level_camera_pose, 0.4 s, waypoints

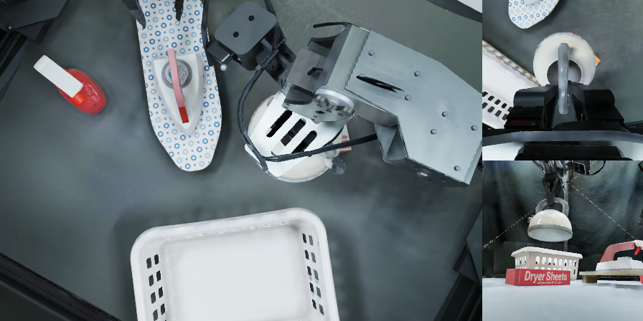R -107 614 242, 14 57 -81, 98 1 17, 40. L 75 523 75, 0 100 -1, 67 1 74, 8. Camera 759, 0 100 7, 100 0 0
R473654310514557419598501517040 L519631269500600499567501574008

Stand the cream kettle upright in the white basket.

L512629229500600499585501553000
